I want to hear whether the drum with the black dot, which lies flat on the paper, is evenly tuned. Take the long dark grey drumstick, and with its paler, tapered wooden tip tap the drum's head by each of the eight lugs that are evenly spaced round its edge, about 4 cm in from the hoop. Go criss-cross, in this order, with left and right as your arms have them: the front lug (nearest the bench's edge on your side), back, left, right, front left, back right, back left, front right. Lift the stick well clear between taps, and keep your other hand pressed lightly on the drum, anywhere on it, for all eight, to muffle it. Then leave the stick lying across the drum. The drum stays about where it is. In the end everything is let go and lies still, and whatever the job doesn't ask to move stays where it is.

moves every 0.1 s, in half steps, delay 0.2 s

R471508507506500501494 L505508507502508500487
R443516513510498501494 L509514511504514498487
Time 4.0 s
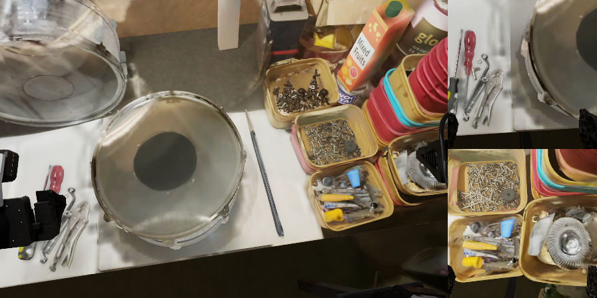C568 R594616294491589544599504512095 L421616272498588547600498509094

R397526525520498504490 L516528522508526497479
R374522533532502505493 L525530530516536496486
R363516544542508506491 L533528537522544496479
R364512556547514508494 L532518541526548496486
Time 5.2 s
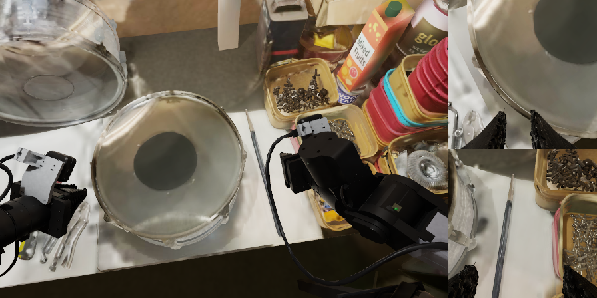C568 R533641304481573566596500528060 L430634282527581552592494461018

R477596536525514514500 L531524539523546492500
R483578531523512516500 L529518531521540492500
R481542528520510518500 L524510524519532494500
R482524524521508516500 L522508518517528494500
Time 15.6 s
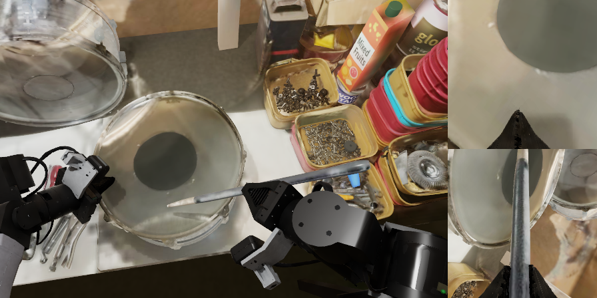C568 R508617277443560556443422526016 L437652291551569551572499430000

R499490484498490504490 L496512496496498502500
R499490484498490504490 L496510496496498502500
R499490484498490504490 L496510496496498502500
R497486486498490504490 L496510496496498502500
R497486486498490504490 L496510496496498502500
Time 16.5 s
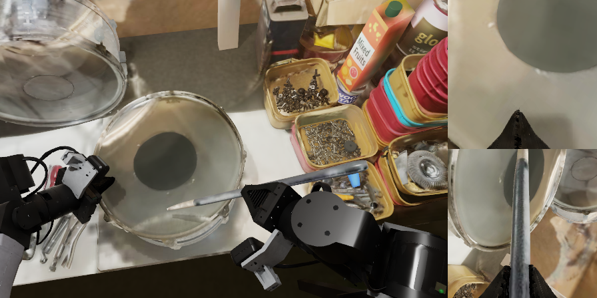C568 R508617276442561554442423526015 L437652291551569551572499430000

R495560493498498498490 L496512496496498502500
R495590493 L496512496496498502500
R492590495 L496510496496498502500
R501520494 L496510496496498502500
R509458491499496494490 L496510496496498502500
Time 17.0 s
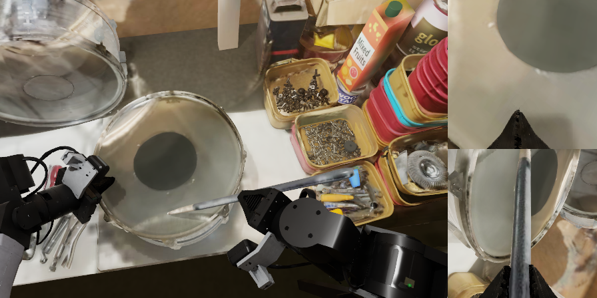C568 R506628277441560554445421526016 L437652291551569551572499430000

R516418503497500492490 L496510496496498502500
R516390520498506498490 L496510496
R514408568498518502490 L496510496496498502500
R512442608496528502490 L496510496496498502500
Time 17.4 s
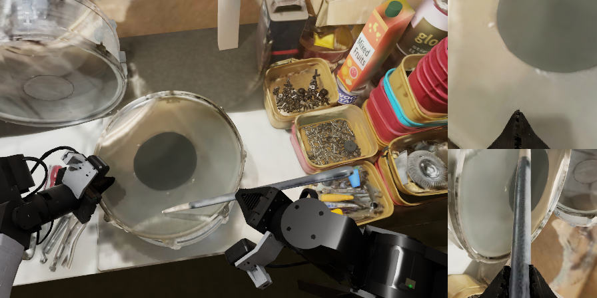C568 R505621277440559555445421526016 L437652291551569551572499430000

R506482649496536502490 L496510496496498502500
R499502667496538504490 L496510496496498502500
R492506668497534508490 L496510496496498504500
R486494669503532514490 L496510496496498502500
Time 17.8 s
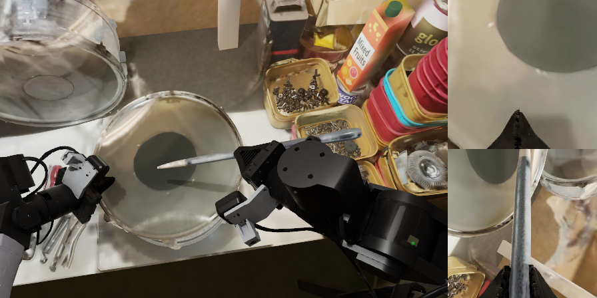C568 R505615298451560564450421536016 L437652291551569551572499430000

R485494635506524517490 L496510496496498502500
R484496603508516517490 L496510496496498502500
R486520559509508513490 L496512496496498502500
R487538537509504511490 L496512496496498502500
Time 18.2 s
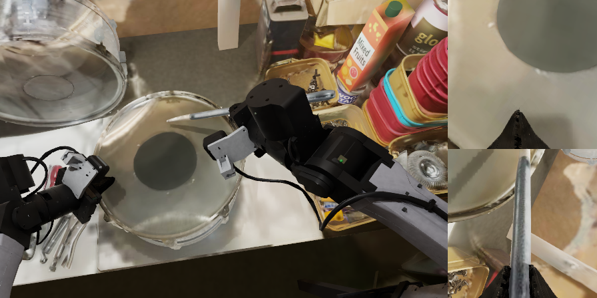C568 R504624321461562568455423545016 L437652291551569551572499430000

R490562523507502509490 L496510496496498502500
R494582518505502507490 L496510496496498502500
R503522508 L496512496496498502500
R512464501496500496490 L496510496
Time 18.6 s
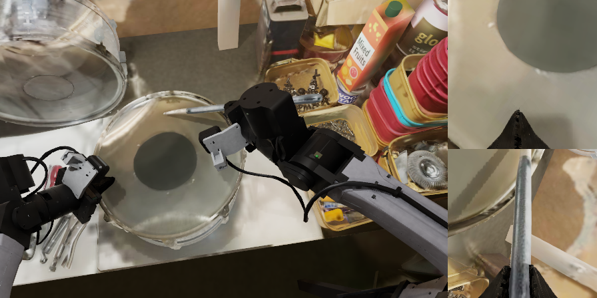C568 R501630325459557572461418542016 L437652291551569551572499430000

R505424484495496493490 L496510496
R494396475498494498490 L496510496496498504500
R455410442500484500490 L496510496496498502500
R420436410498474500490 L496510496
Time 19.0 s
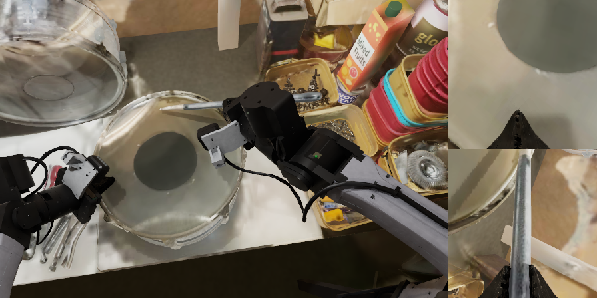C568 R500625325458554573463417541016 L437652291551569551572499430000

R388474385496466498490 L496510496496498502500
R376500382494464495490 L496512496496498502500
R403528415494474495490 L496512496496498502500
R431540443496482496490 L496510496496498502500
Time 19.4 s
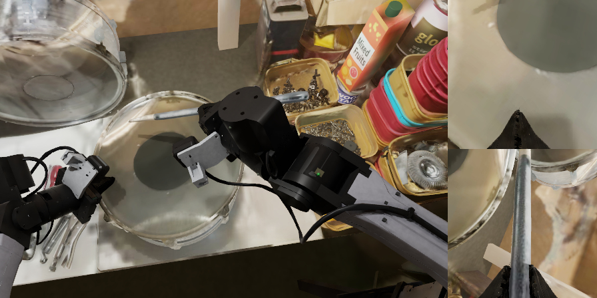C568 R483615309445553565458415533016 L437652291551569551572499430000

R466560477498492496490 L496512496496498502500
R484580499498496496490 L496510496496498504500
R493596509 L496510496496498502500
R491590513 L496510496496498502500
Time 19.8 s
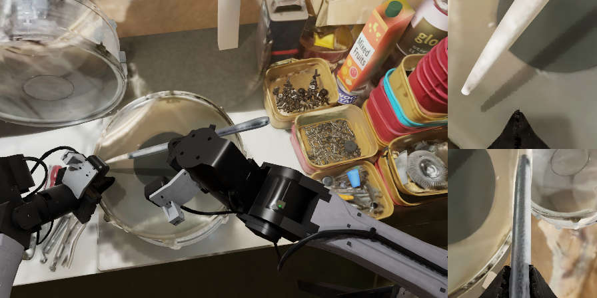C568 R475627300443558558450419532016 L437652291551569551572499430000

R495522510 L496510496496498502500
R506464503 L496510496496498502500
R532422499499500492490 L496512496496498502500
R555394497500502496490 L496512496496498502500
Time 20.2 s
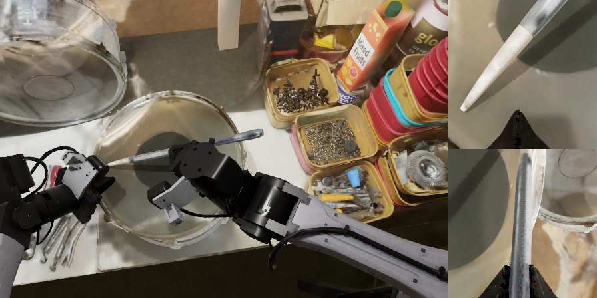C568 R473632301440553560455416531016 L437652291551569551572499430000

R615398493501508494490 L496510496496498502500
R676394488501514494490 L496510496496498502500
R731390479503520494490 L496510496496498504500
R756408472503524492490 L496510496496498502500
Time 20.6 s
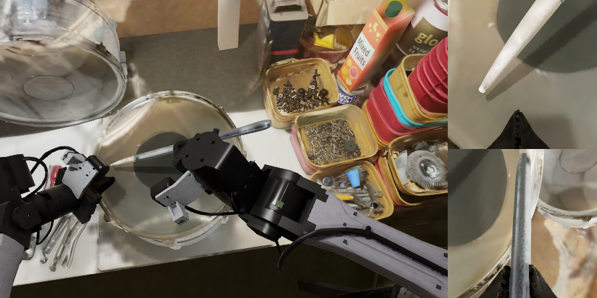C568 R480625301444557560452419533016 L437652291551569551572499430000

R746440467499524490490 L496510496496498502500
R726470465495526486490 L496510496496498502500
R672494468494520483490 L496510496496498502500
R626508467493514485490 L496510496496498502500
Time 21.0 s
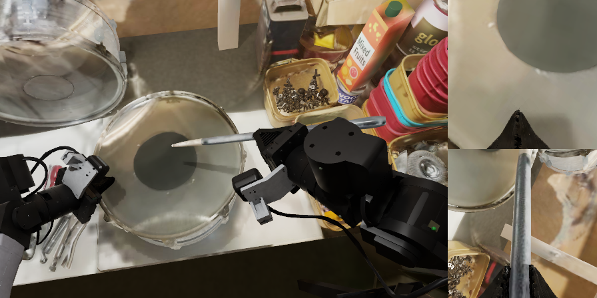C568 R517609299453555569457418537016 L437652291551569551572499430000

R562532484493506487490 L496510496496498502500
R522554500495502489490 L496510496496498502500
R508540505497500494490 L496512496496498502500
R505512507 L496510496496498502500
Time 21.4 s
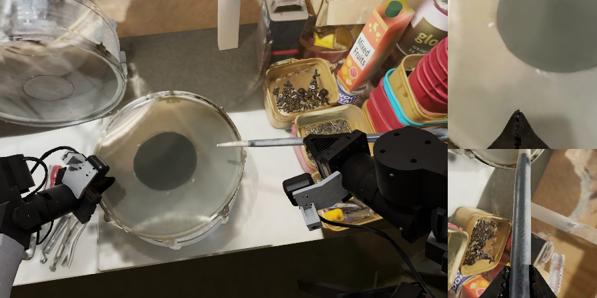C568 R534614296463561570455423544016 L437652291551569551572499430000

R503482508508500505490 L496510496496498502500
R503478508507500507490 L496510496496498502500
R503480506506500505490 L496510496496498502500
R505480507506500505490 L496510496496498504500
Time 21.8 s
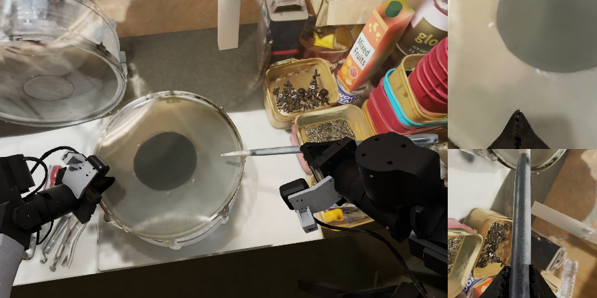C568 R535618296464564569453425545016 L437652291551569551572499430000

R503480506506500505490 L496510496496498502500
R504480504506500505490 L496510496496498502500
R504480504506500505490 L496512496496498502500
R504480504506500505490 L496512496496498502500
R504480504506500505490 L496510496496498502500
R504480504506500505490 L496510496496498502500
R504480504506500505490 L496510496496498502500
R504482502506500505490 L496510496496498502500
R502484500 L496510496496498502500
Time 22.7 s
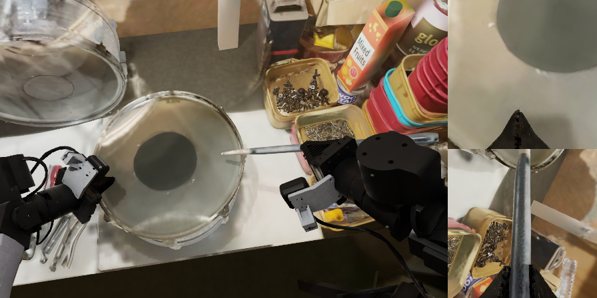C568 R535617297465563569453424545016 L437652291551569551572499430000

R502486498 L496510496496498502500
R502486498 L496510496496498502500
R502488498 L496512496496498502500
R502488496 L496512496496498502500
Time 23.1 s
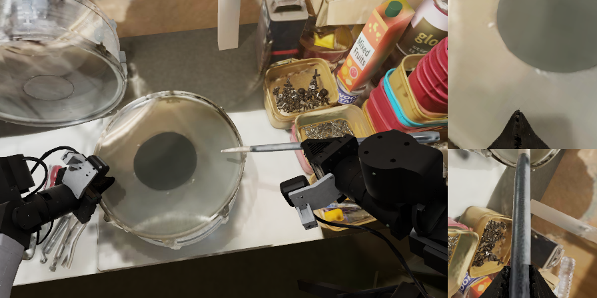C568 R535617297464562570453423544016 L437652291551569551572499430000

R502488496 L496510496496498502500
R502488496 L496510496496498502500
R502488496 L496512496496498502500
R502488496 L496512496496498502500
R502488496 L496510496496498502500
R502490498 L496510496496498502500
R502492498 L496510496496498502500
R500496500 L496512496496498502500
L496512496496498502500
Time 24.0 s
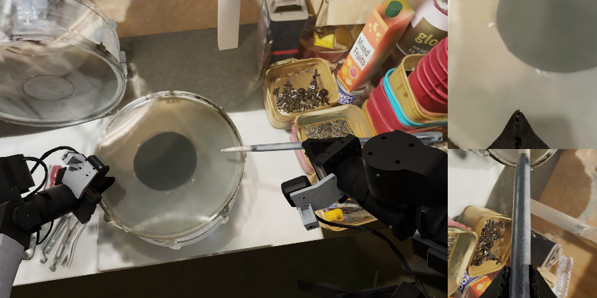C568 R535616297464561570454423543016 L437652291551569551572499430000

L496510496496498502500
L496510496496498502500
R504540504500500498490 L496510496496498502500
R509578509500502496490 L496510496496498502500
R507612507 L496512496496498502500
R499612508 L496510496496498502500
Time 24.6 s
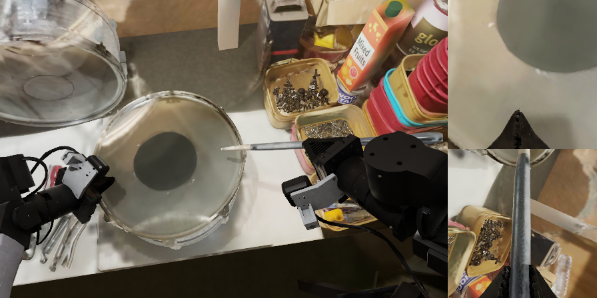C568 R536618297464560571454422543016 L437652291551569551572499430000

R495520506 L496510496496498502500
R500462500 L496512496496498502500
R489424493494496495490 L496510496496498502500
R475400488496494500490 L496510496496498504500
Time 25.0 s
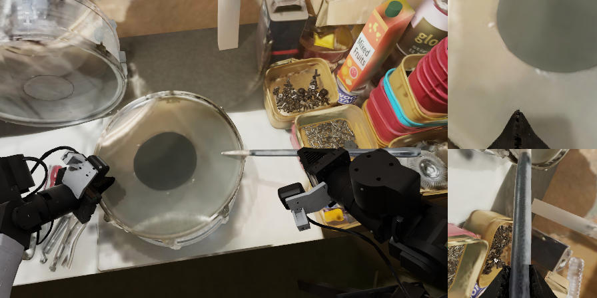C568 R536627298463558573456420541016 L437652291551569551572499430000

R432438474492482499490 L496510496496498502500
R393482462488474495490 L496510496496498502500
R348522450485466493490 L496510496496498502500
R326536448487464493490 L496510496496498502500
